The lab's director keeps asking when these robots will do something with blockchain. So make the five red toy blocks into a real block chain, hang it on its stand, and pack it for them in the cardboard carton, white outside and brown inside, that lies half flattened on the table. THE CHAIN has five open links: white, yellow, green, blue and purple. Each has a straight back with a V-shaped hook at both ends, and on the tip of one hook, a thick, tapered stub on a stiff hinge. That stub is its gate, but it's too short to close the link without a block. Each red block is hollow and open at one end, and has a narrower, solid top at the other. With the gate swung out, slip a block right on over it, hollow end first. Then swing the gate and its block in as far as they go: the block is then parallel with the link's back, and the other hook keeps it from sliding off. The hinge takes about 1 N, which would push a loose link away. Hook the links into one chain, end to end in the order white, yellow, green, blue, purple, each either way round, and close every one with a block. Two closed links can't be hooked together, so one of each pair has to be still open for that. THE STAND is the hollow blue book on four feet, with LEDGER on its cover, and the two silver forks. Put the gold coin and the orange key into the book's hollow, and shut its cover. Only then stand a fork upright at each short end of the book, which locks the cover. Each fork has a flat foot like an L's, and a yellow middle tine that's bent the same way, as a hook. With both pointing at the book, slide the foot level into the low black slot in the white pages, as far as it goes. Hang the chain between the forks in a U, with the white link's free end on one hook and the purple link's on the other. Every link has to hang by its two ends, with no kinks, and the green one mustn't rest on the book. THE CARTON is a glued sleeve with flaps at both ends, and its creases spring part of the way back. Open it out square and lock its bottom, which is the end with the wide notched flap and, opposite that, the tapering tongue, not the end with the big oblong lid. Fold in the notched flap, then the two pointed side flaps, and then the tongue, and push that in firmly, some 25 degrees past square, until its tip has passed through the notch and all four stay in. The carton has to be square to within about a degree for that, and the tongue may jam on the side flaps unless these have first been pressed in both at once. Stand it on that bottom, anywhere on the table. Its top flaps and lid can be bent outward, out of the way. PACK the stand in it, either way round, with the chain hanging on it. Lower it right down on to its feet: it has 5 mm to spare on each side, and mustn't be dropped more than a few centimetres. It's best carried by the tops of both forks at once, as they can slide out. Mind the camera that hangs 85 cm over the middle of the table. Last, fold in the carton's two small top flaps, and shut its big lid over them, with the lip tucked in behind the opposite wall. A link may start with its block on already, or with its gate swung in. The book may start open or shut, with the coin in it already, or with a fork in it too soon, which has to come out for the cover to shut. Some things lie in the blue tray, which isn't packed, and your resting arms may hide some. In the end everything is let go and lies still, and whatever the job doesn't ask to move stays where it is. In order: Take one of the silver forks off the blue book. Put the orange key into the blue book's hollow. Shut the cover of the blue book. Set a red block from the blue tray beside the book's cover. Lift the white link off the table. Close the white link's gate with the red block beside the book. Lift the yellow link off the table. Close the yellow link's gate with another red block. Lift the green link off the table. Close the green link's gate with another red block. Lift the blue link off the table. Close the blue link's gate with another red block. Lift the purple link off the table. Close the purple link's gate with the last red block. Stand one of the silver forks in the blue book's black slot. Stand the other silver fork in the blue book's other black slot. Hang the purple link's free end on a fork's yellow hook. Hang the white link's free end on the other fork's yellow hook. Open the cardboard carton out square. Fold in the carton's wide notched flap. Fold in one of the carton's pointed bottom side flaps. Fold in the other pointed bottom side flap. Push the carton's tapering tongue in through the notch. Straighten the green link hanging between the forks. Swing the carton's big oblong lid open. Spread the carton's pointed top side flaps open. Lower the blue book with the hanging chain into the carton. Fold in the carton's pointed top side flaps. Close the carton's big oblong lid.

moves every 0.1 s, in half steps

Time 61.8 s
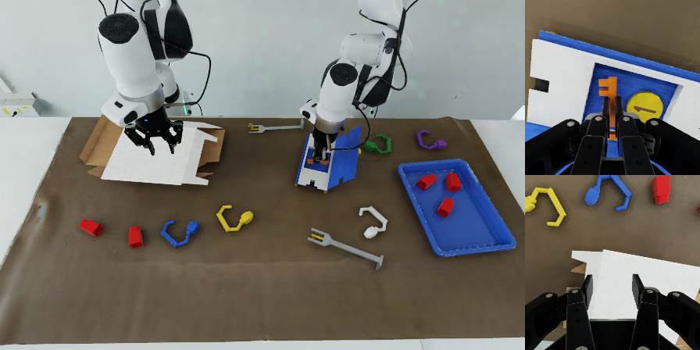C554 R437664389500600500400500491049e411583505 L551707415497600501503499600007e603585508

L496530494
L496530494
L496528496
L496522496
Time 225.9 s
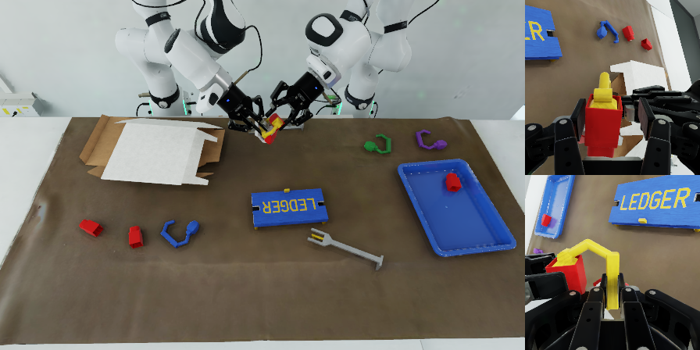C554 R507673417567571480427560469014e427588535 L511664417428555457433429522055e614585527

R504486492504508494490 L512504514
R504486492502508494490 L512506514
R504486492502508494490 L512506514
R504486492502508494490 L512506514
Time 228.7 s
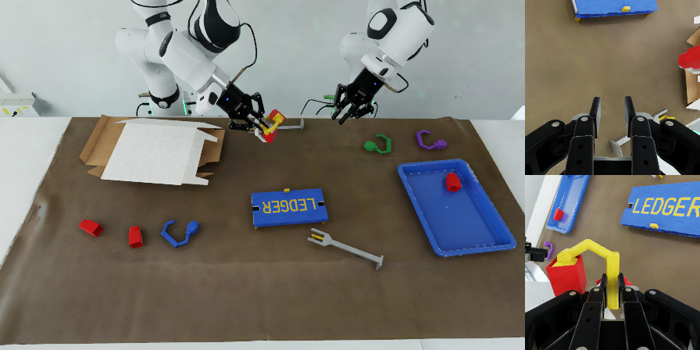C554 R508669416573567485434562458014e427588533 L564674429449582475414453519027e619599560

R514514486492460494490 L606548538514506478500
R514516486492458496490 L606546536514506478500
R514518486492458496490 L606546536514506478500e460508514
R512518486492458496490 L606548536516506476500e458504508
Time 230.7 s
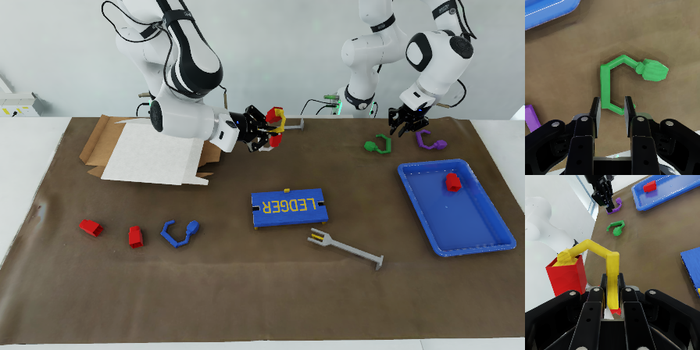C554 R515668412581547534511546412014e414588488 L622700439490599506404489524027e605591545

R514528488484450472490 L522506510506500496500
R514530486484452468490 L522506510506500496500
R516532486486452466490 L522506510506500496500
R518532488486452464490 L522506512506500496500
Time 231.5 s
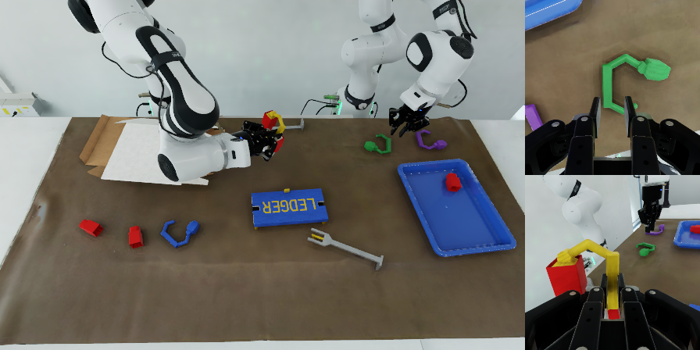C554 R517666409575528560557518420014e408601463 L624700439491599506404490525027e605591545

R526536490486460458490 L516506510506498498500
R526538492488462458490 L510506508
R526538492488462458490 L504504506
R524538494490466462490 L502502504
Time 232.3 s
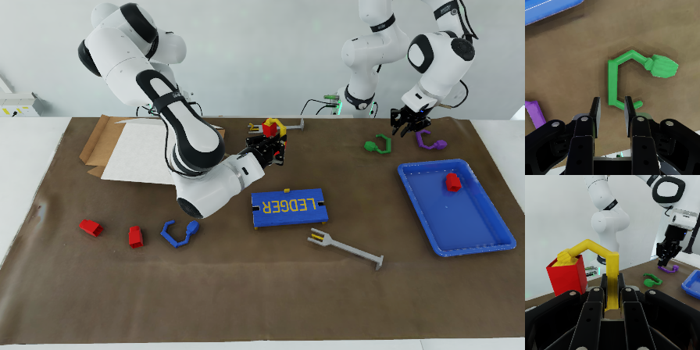C554 R520666406565512575576489436014e409619446 L625701440491599507403490524027e605590544

R512540508498492498490
R510540510498492500490
R512542512498492500490
R512544512498492500490
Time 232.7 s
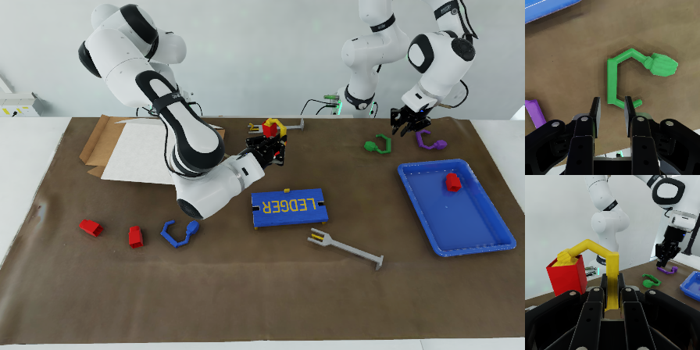C554 R520666405565511575576488436014e409619446 L625700440491599508404489524027e605590544

R512544512498492500490
R512544512500492500490
R512544512500492500490
R512544512500492500490
R512546512500492500490
R512546512500492502490
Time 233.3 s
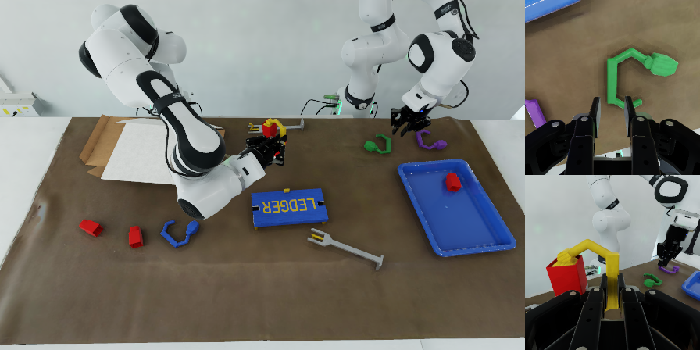C554 R520667406564512576577488437014e409620446 L625700440491599508404489524027e605590544

R512540510500494500490
R510534506
R508530506
R508530504
R508530506
R508530506
R508530506
R508530506
R508530506
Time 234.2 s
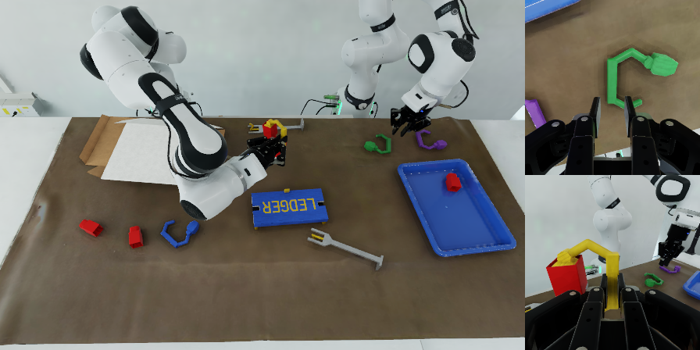C554 R520668406564512576577488437014e409621445 L625700440491599508404489524027e605590544

R508530506
R508526504
R508520502
R506510498
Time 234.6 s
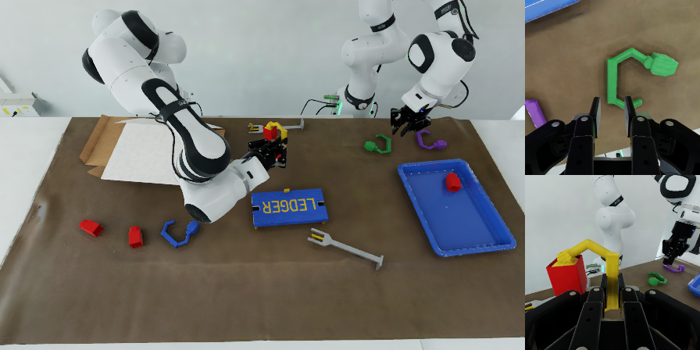C554 R521671407562512577578488439014e410623444 L625700440491599508404489524027e605590544

R504504498
hold
hold
hold
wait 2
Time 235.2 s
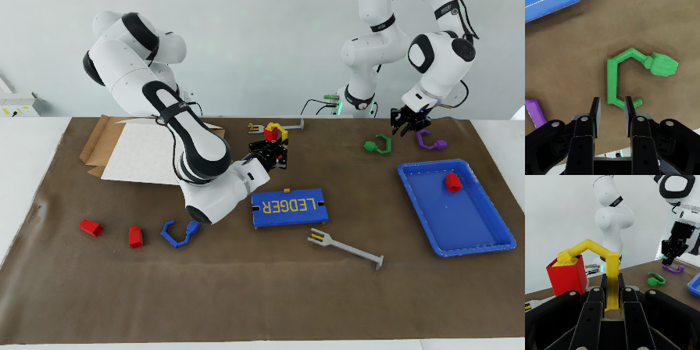C554 R522671407562511577578488439014e410624443 L625700440491599508403489524027e605590544

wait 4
L498514500
L498528502
L496550504
L494566504
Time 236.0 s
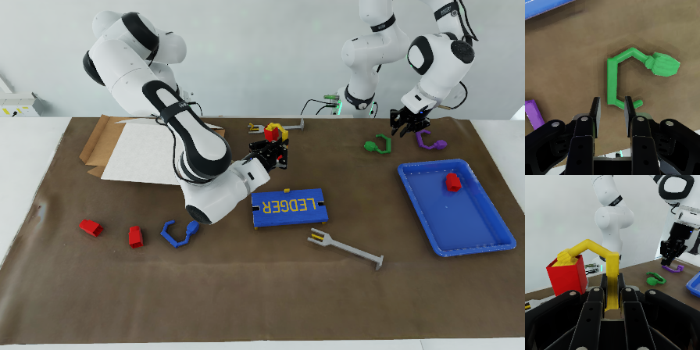C554 R522671407563512577578487439014e410623443 L625703441491599509403489523027e606590543

L494560502
L492558502
L490550500496502500500
R498502502 L488546498
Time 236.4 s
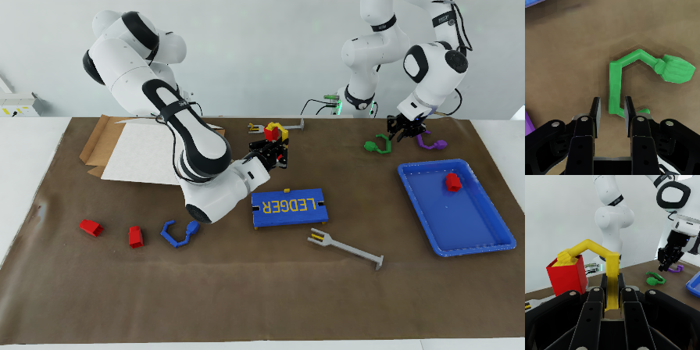C554 R522671407563512577578487439014e410623444 L626710441491599509403489523027e606588539

R498502502 L488536498
R498502502 L486532498
R498502502 L486530498
R498502502 L486532498
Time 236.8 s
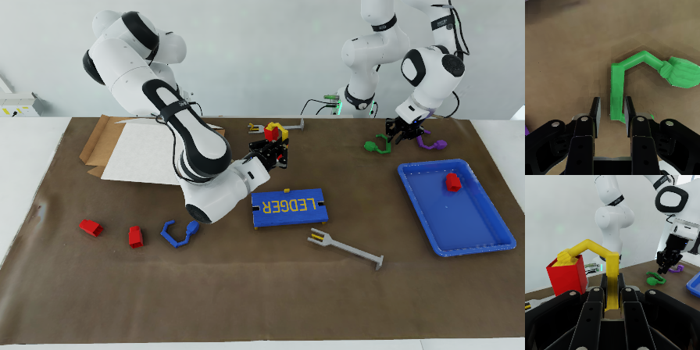C554 R522671407563512577578487439014e410623444 L626713442492599509403490523027e607588537

L484530498
L484530498
L484530498
L484526498
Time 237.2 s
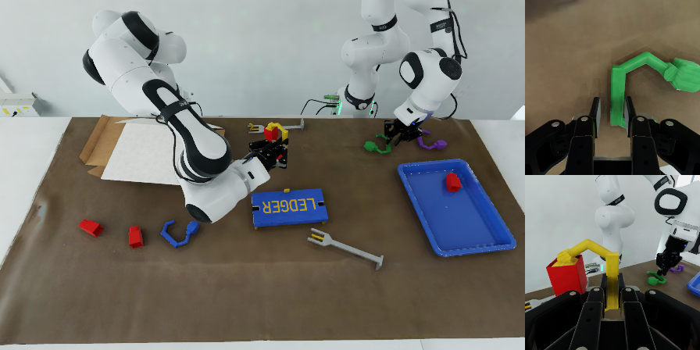C554 R522671407562512577578488439014e410623444 L625715442492599509403490523027e607587535

L484522498
L484516496
L486514496
L486512496
L486512496
L486512496
L486512496
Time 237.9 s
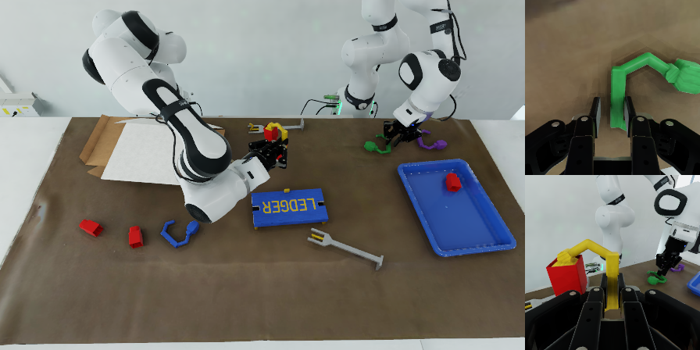C554 R521671407562513577578488439014e410623444 L625716442492599509403490523027e608587534

L486512496
L486512498
L488508500
L492504500
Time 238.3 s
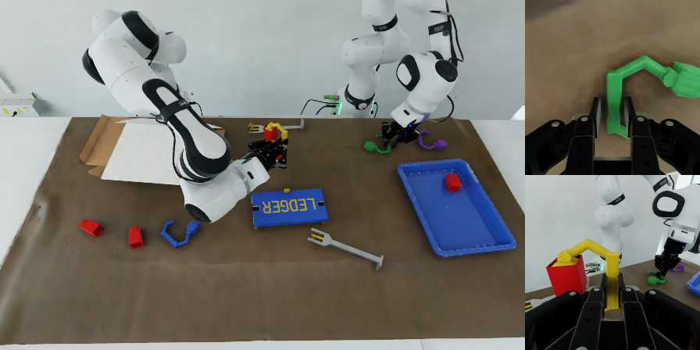C554 R521671407563513577578488439014e410623444 L624718442492599508403490524027e608587534

L494502498
L496500498
L496500498
L496500498
L496500498
L496500498
L496500498
hold
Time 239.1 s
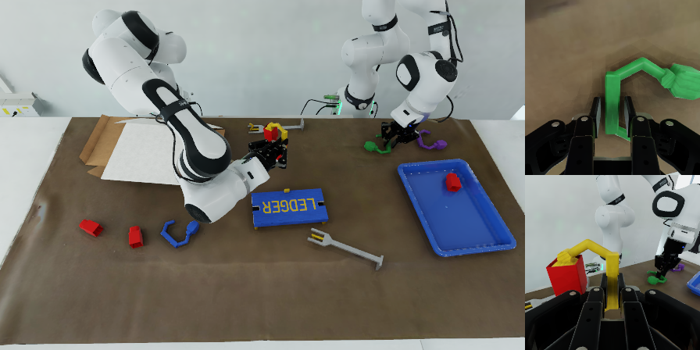C554 R521671407563513577578488439014e410623444 L624718442491599508403490524027e608587534

hold
hold
hold
L502502500
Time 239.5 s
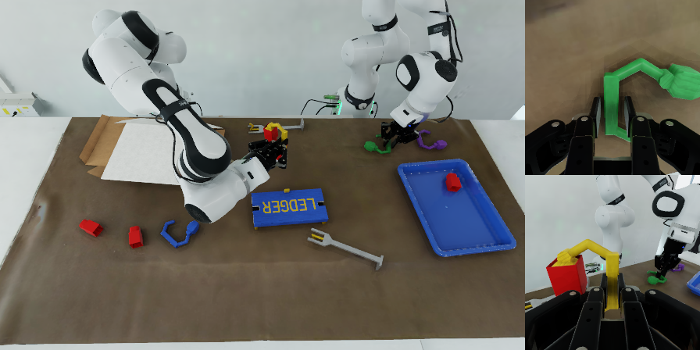C554 R521671407563513577578488439014e410623444 L623718441491599508404490524027e608587534

L502504500
L502504502502500500472
L502502502502500500472
L502502500500500500473
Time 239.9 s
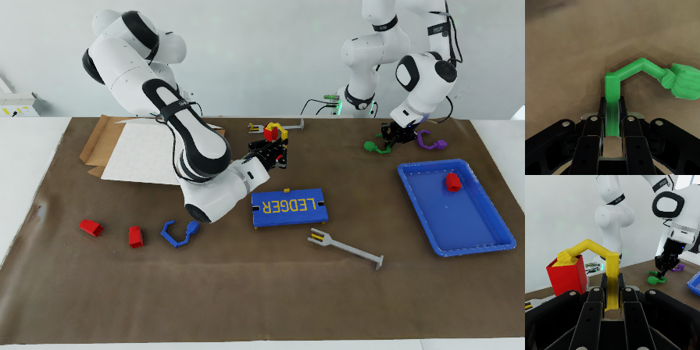C554 R521671407563513577578488439014e410623444 L623718442491599508404490524013e608587534

L502500500500500500486
L502500500500500500486
L502500500500500500486
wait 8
L502486500
L502470500
L500440500500502502490
L496410500
L484386496502510506490
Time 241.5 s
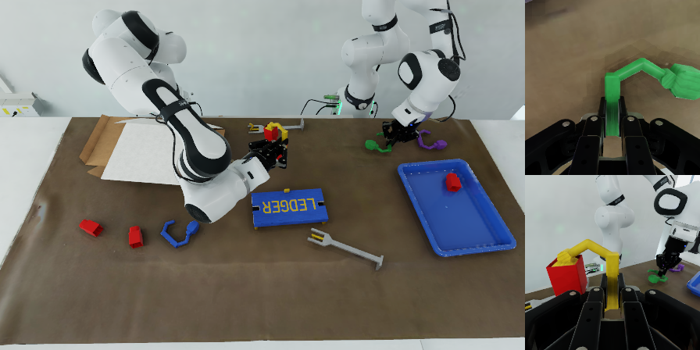C554 R521671407563512577578488439014e410623444 L623714441490599509404488525013e608587535

L470374494502514510490
L448382490502524516490
L430396486504532520490
L418414482506538524490
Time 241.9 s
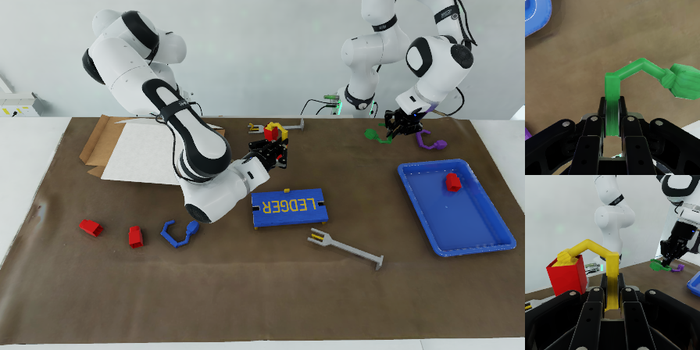C554 R521671407563512577578488439014e410623444 L616699437485598512409481537013e608588539

L414424480508540526490
L436444484508530520490
L440452480510530522490
L436452478512532524490
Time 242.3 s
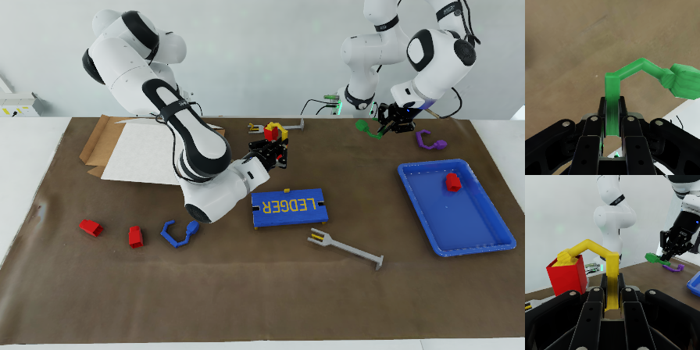C554 R521671407563512577578488439014e410623444 L605692435477596516419472552013e611588537

L448460482510526520490
L444454476510528522490
L436450474510532524490
L448454480508526520490
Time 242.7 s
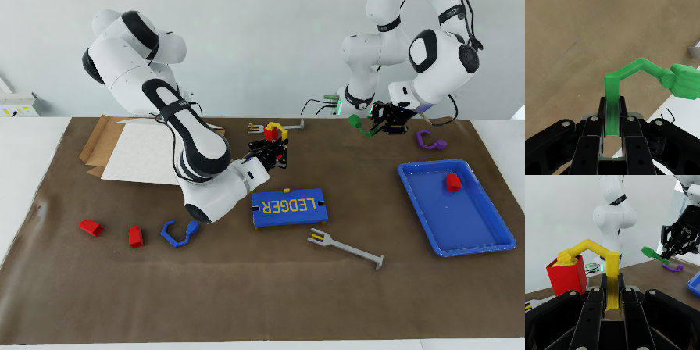C554 R521671407563512577578488439014e410623444 L596687431469593522431462562013e613586530

L442452478508528522490
L436448478508532526490
L448454484508526522490
L446450478506528524490
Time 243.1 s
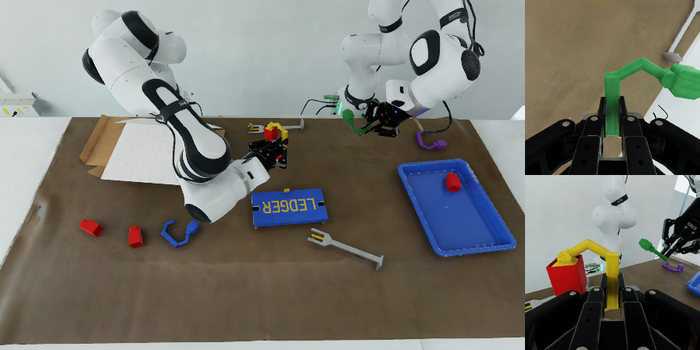C554 R521671407563512577578488439014e410623444 L587682428462588528445455570013e614585523

L438448476506530526490
L450454482506526522490
L444450478504528524490
L438446476504530528490
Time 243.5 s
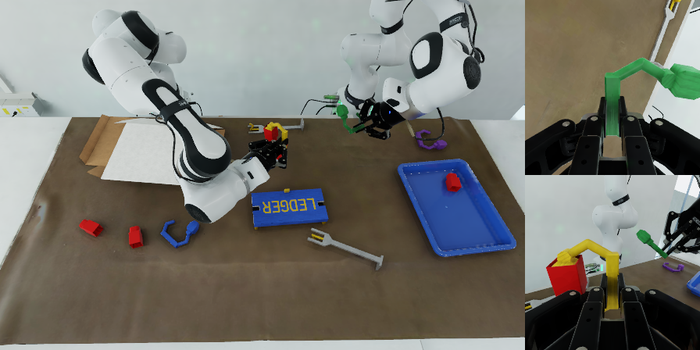C554 R521671407563512577578488439014e410623444 L578677424456583533461449577013e614584516

L450452482504524524490
L446450478502526524490
L440446476502528528490
L452452482502524524490
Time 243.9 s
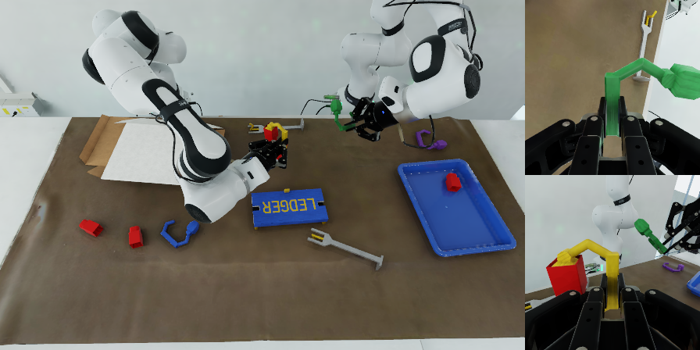C554 R521671407563512577578488439014e410623444 L569672420449578537478447582013e613585509

L446448480502526526490
L440446478500528528490
L452452482500524524490
L448450480500526526490
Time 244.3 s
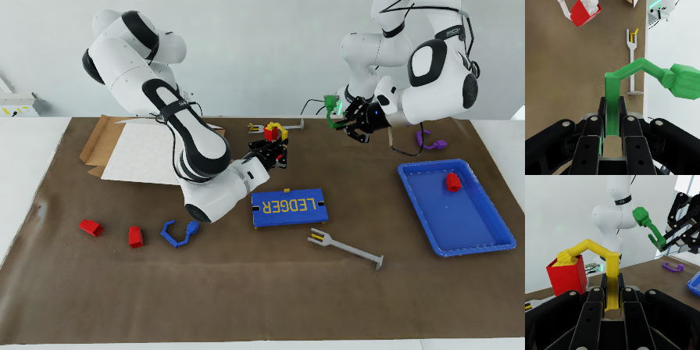C554 R521671407563512577578488439014e410623444 L560667417444571542495447584013e612585503

L440444478498528530490
L452450482500522526490
L448448480498524526490
L442446478496526530490
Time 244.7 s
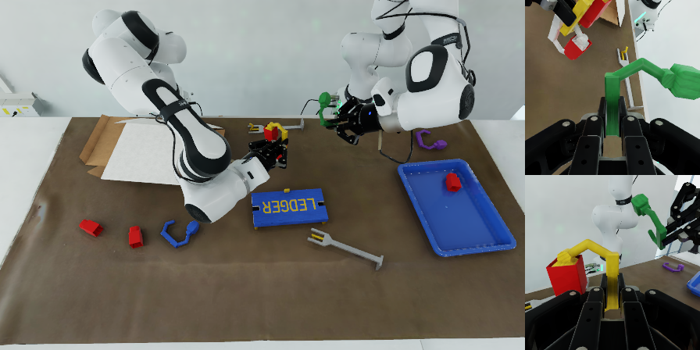C554 R521671407563512577578488439014e410623444 L551662413438564546511450586013e610587496

L452450484498522526490
L446450480496524528490
L440446478496526532490
L450452484496522526490
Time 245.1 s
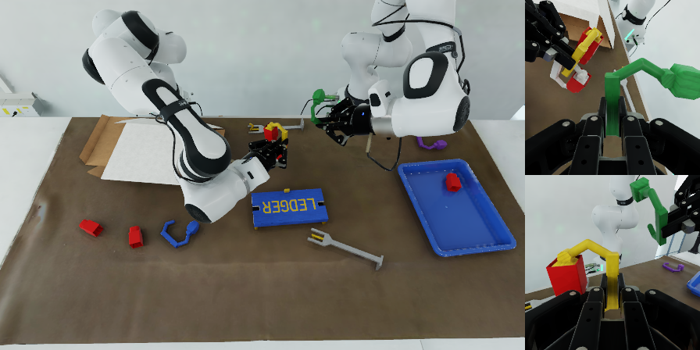C554 R521671407563512577578488439014e410623444 L542656410433556549527456586013e608588490

L444450482494522528490
L438446480494524532490
L450450486494520526490
L446448484494522528490
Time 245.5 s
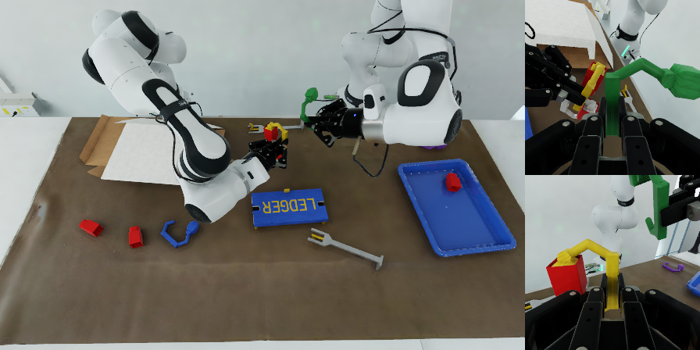C554 R521671407563512577578488439014e410623444 L533651406429548552539465585013e606591483

L440444482492522532490
L450450486494520526490
L444454484492520530490
L436454482490522536490
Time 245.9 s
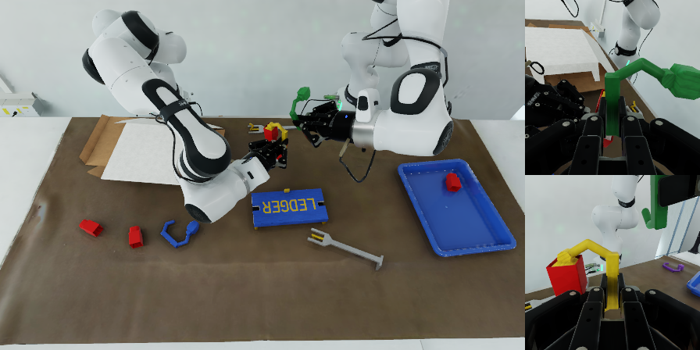C554 R521671407563512577578488439014e410623444 L524646402426539555549477584013e604594477

L452462490492520528490
L444480492490520530490
L438490494490518532490
L450490500492516528490
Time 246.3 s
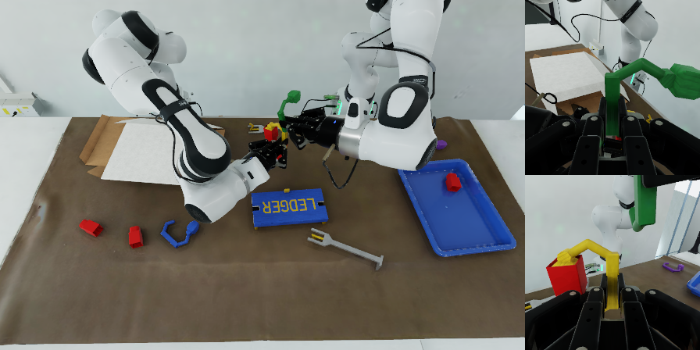C554 R521671407563512577578488439014e410623444 L515645400424530557557490581013e601598471

L452498502492514526490
L456500500492512524490
L458498500492510522490
L462498500492510520490
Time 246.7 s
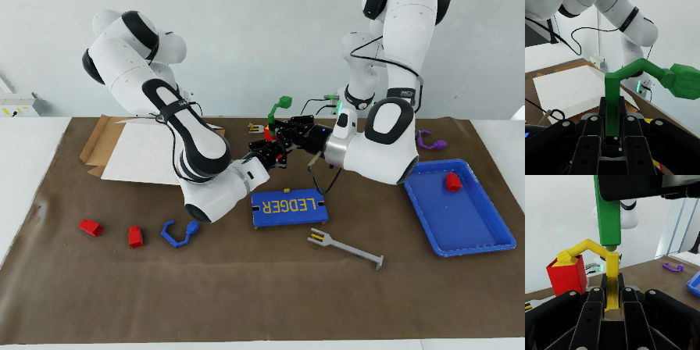C554 R521671407563512577578488439014e410623444 L508648400423522560561500579013e599601467

L472492500494508512490
L476490500494506510490
L480488500494506510490
L480488500494506510490
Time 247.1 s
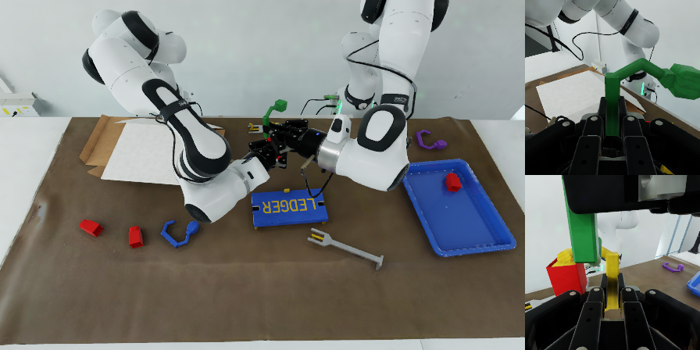C554 R521671407563512577578488439014e410623444 L505649400423519560562506578013e598603465

L478490500494506510490
L478492500496506510490
L476492500496506510490
L482490502496504508490
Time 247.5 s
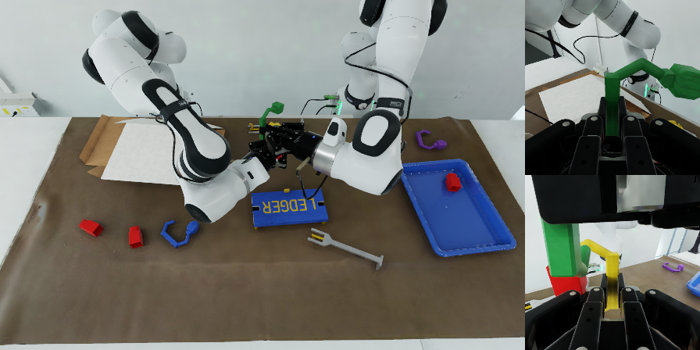C554 R521671407563512577578488439014e410623444 L502650399423517561563510577013e597604463

L488488502496504504490
L492484502
L494480502
L496480502
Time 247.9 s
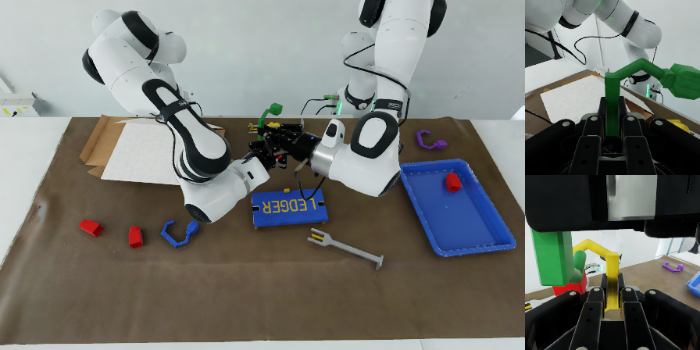C554 R521671407563512577578488439014e410623444 L502651399422516561563512577013e597605463

L496482504
L496484504
L496484504
L496484504
L496484504
L496484504
L496484504
L498488504
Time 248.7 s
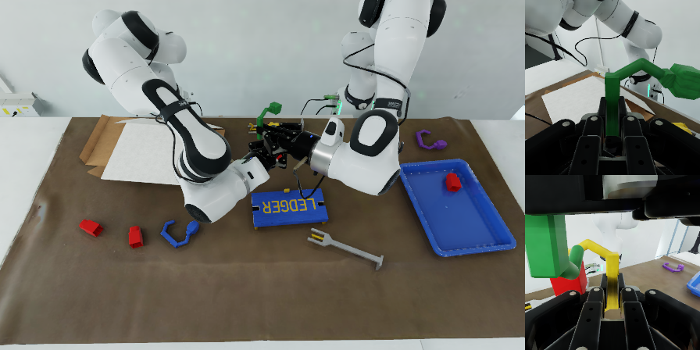C554 R521671407563512577578488439014e410623444 L501649399423517561563513576013e597605463

L502494504
L504496504
L504498504
L504498504
L504498504
L504498504
L504498504
L504498504
L504498504
